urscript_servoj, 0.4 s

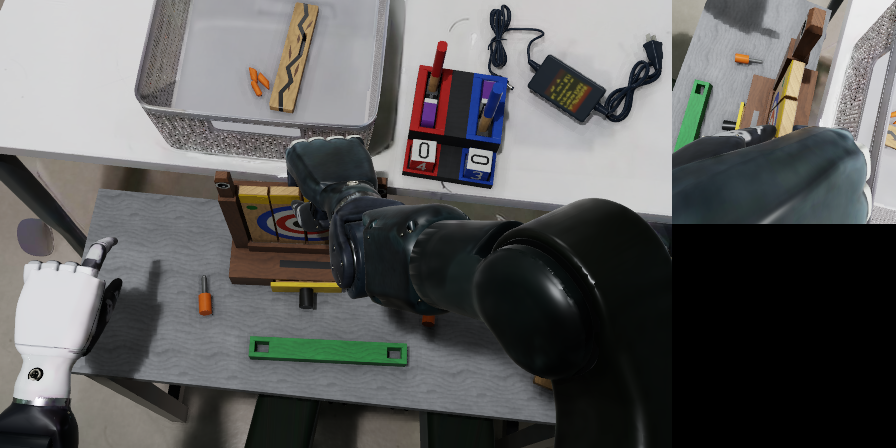R joints -119 2 138 6 101 11 -35, 473 123 113, 1 51 -86, 96 25 16, 13, tips -29 90 166, -31 130 175, -32 98 117, -51 101 113, -69 103 108. L joints 7 40 -17 -22 52 23 13, 389 322 73, 72 -11 -68, 69 2 73, 44, tips -12 91 170, -14 151 180, 0 104 118, 20 108 119, 38 109 119. Camera 150 50 875, 36 3 -93, 8 -100 0
servoj([-2.0698, 0.0406, 2.4043, 0.1060, 1.7562, 0.1981, -0.6189]) # right
rq_move(220) # right
set_thumb([-0.029, 0.090, 0.166]) # right
set_index([-0.031, 0.130, 0.175]) # right
set_middle([-0.032, 0.098, 0.117]) # right
set_ring([-0.051, 0.101, 0.113]) # right
set_little([-0.069, 0.103, 0.108]) # right
servoj([0.1165, 0.6990, -0.3015, -0.3775, 0.9022, 0.4077, 0.2219]) # left
rq_move(136) # left
set_thumb([-0.012, 0.091, 0.170]) # left
set_index([-0.014, 0.151, 0.180]) # left
set_middle([0.000, 0.104, 0.118]) # left
set_ring([0.020, 0.108, 0.119]) # left
set_little([0.038, 0.109, 0.119]) # left

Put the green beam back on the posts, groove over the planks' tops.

servoj([-2.0922, 0.0226, 2.3939, 0.0930, 1.7568, 0.1967, -0.6090]) # right
rq_move(168) # right
set_thumb([-0.029, 0.087, 0.167]) # right
set_index([-0.031, 0.135, 0.176]) # right
servoj([0.0593, 0.5726, -0.3709, -0.4584, 1.0274, 0.4132, -0.1290]) # left
rq_move(120) # left
